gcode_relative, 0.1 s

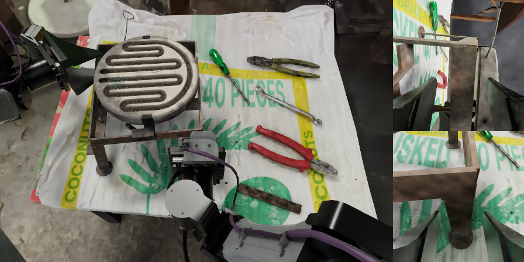R 322 -8 77, 99 -3 -14, -2 -100 4, 50. L 495 219 137, 61 -78 -12, 4 -12 99, 59. Camera 79 8 621, 45 -2 -89, -1 -100 2

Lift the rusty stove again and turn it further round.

T1 G91 G1 X1.2 Y-0.3 Z0.1 A0.2 B0.0 C-0.1 S50.4
T2 G91 G1 X0.7 Y-1.1 Z-0.5 A-0.1 B0.1 C-0.1 S58.8
